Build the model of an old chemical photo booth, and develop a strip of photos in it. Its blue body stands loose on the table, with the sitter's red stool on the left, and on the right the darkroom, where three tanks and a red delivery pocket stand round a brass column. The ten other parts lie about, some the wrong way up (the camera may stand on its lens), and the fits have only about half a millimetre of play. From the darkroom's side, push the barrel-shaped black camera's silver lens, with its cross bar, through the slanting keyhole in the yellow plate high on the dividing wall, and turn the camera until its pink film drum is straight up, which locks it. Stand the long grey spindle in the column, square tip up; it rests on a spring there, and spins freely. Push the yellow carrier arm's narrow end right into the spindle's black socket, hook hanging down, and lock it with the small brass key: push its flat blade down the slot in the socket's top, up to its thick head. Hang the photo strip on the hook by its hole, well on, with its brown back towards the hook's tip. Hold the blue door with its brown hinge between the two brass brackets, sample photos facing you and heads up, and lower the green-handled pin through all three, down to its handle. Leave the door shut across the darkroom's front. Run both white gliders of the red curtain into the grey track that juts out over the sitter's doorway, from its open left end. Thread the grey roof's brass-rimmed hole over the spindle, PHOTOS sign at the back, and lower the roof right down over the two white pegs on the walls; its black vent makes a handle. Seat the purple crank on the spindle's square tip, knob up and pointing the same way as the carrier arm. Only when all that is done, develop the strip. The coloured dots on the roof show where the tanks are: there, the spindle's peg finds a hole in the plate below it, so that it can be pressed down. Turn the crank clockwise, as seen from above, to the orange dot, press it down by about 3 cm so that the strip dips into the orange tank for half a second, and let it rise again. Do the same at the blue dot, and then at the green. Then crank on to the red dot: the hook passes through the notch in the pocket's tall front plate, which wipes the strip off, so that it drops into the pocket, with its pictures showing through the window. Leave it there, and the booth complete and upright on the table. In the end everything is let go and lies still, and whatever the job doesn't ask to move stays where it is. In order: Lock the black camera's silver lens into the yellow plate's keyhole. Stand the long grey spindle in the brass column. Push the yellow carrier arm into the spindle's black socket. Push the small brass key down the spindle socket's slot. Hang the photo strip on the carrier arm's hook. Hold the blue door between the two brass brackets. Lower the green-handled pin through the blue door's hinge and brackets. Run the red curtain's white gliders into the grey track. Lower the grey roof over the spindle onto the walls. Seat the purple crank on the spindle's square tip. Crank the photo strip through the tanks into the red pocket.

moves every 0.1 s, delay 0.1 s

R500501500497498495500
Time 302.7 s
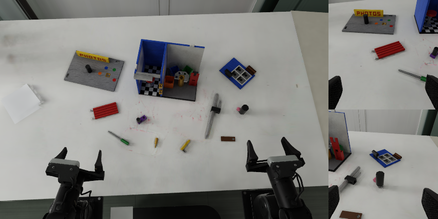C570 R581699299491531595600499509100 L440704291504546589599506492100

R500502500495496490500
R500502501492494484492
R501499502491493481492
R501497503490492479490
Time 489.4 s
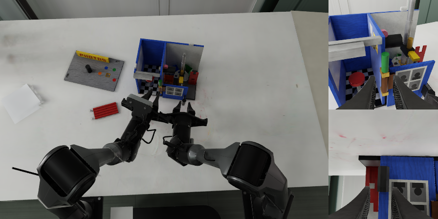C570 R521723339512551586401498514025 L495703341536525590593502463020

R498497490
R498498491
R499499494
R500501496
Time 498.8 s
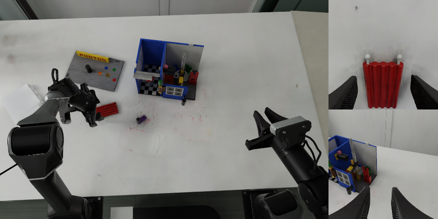C570 R567664310472537589595501530025 L441735335524597507470501595063

L506506499
L505504500
L504503500
L504502499
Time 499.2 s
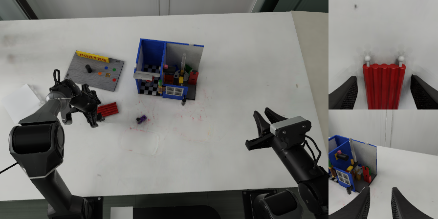C570 R567664310472537588595501530025 L442737335524597507470501595063

L504502500
L504502500
L504501500
L502501499
hold
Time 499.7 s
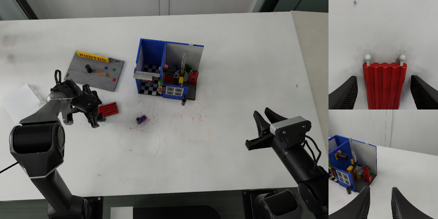C570 R567664310472537588595501530025 L443737335524597507470500595063

hold
hold
hold
L500499500501500500460
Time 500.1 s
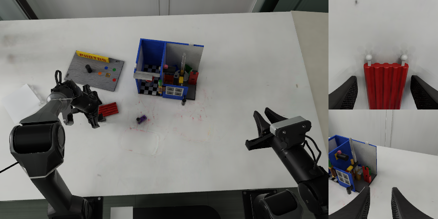C570 R567664310472537588595501530025 L443737335524597507470500596063

L500500500501500500460
L500499501500500500460
L500499501500500500460
L500499500500500500460
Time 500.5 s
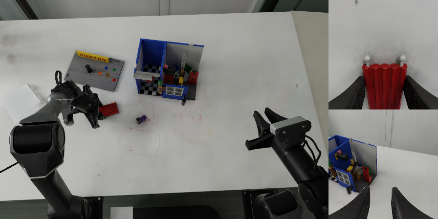C570 R567664310472537588595501530025 L443737335524597508470500596045

L500499501501501500460
L500492499499500500490
L500485496497500500490
L500479498499500501490
L499477500500501501490
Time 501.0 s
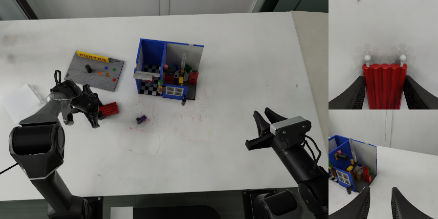C570 R567664310472537588595501530025 L443735334525597507470500595045

L498478508506505503490
L499479514512507505490
L500482516516511507490
L501485516518514508490
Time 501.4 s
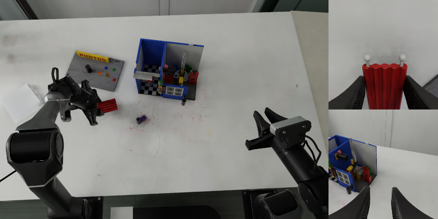C570 R567664310472537588595501530025 L443729337522597513474493596045

L501488514518515509490
L502489512518516510490
L502487512518515510490
L502486513518515511490
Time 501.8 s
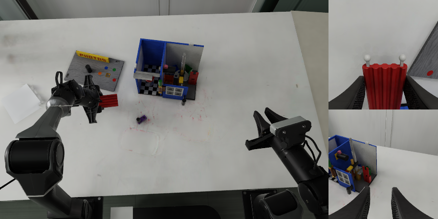C570 R567664310472537588595501530025 L444725341517595528490473596045

L502484513519515511490
L503483512519516512490
L503485512518516512490
L503488513517516513490
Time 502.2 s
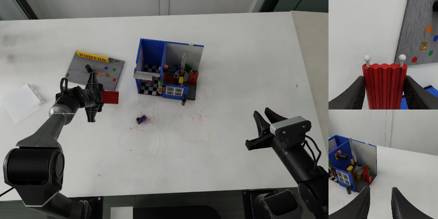C570 R567664310472537588595501530025 L446721344512590543510456589045

L503491513517516514490
L504493513517516515490
L505493512516516515490
L505492512516516515490
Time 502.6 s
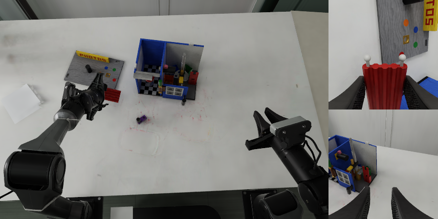C570 R567664310472537588595501530025 L447720347508583555531445578045

L505491511516516515490
L506489511516515516490
L507488510516515516490
L507487509516515517490
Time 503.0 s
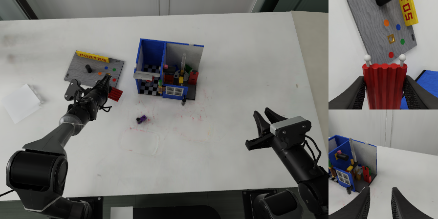C570 R567664310472537588595501530025 L449719350505575566553442562045

L507486508516514516490
L507485507516513516490
L508484506516512516490
L509483506517513517490
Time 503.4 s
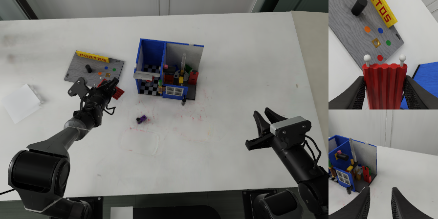C570 R567664310472537588595501530025 L451716352504566575571446544045

L508482505517512516490
L508481504517512516490
L509481502517512517490
L511480501517512518490
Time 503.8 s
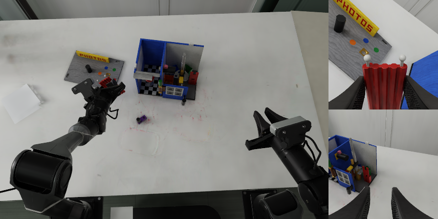C570 R567664310472537588595501530025 L454713352504555584585454526045

L511479500517512517490
L511478499517511517490
L511477498517511517490
L512476497518511518490
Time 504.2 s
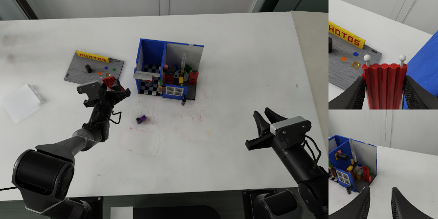C570 R567664310472537588595501530025 L457708352505543590595469509045

L512481498516510516490
L513486499514509515490
L513494502510507512490
L512501504507506511490
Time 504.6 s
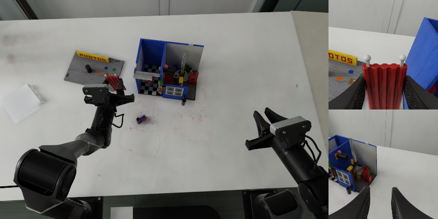C570 R567664310472537588595501530025 L460704351508531595599486496045

L510502505506504509490
L509501507506503507490
L511500507505502506490
L512499507505501505490
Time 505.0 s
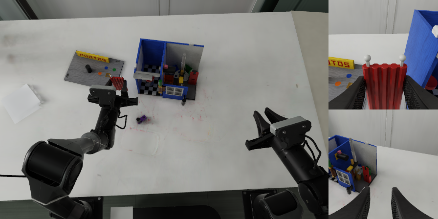C570 R567664310472537588595501530025 L463706352510528595600496491045

L509498506504501503490
L507496505504500501490
L507495504503500500490
L509495503
